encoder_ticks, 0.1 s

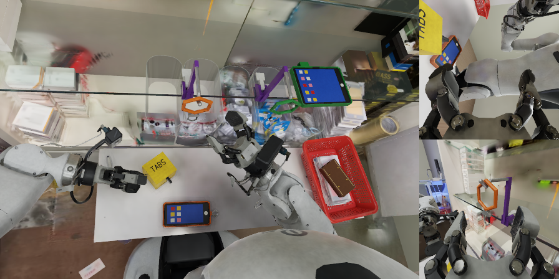R joints 88 72 -121 -116 -80 -12 -9, 373 38 332, 64 70 31, 74 -68 1, 79. L joints 62 -27 -37 -82 -56 -39 -78, 272 212 192, -15 -98 -16, -12 -14 98, 101. Camera 139 197 855, 34 -23 -91, -7 -97 22
3047,2863,666,725,1134,1911,1943,79,2754,1745,1629,1116,1416,1610,1159,101

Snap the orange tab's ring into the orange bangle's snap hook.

3072,2838,701,703,1202,1850,2021,66,2752,1736,1642,1066,1500,1612,1200,102
